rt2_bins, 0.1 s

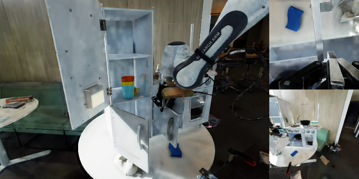R 476 131 -114, 27 -4 -96, 25 97 3, 0. Camera -43 549 218, 85 -43 -31, -46 -89 -3

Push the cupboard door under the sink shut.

0 130 117 128 126 126 131 255
